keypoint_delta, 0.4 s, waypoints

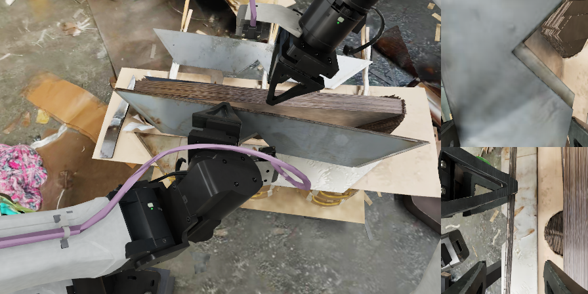R 49 384 250, -50 82 -26, 13 37 92, 41. L -31 451 219, 17 45 88, -13 89 -43, 75. Camera 559, -7 92 38, 100 8 0

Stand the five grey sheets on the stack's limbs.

R499502500503501501502500492 L498503501499453526483524487
